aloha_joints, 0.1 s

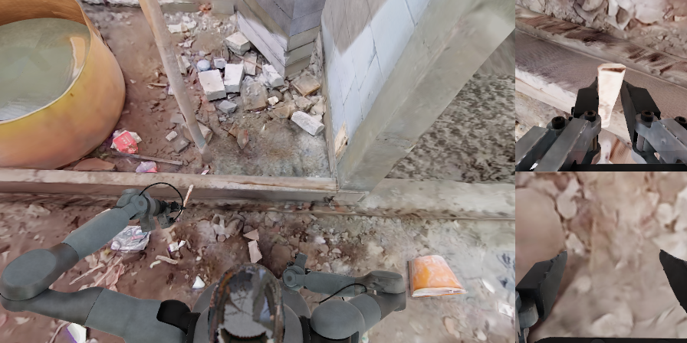R joints -29 41 -67 108 104 18 71, 242 -243 103, 27 -24 -93, -38 -91 13, 75. L joints -87 -26 146 -106 36 -32 8, 436 323 401, 28 -35 -89, -12 91 -40, 17. Camera 70 -11 1577, 43 0 -90, 3 -100 1
[-1.513, -0.449, 2.545, -1.850, 0.622, -0.558, 0.139, 0.19, -0.498, 0.708, -1.175, 1.887, 1.822, 0.311, 1.242, 0.81]

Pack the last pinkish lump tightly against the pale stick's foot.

[-1.517, -0.513, 2.533, -1.900, 0.416, -0.550, 0.221, 0.00, -0.538, 0.645, -1.170, 1.901, 1.816, 0.398, 1.220, 0.83]
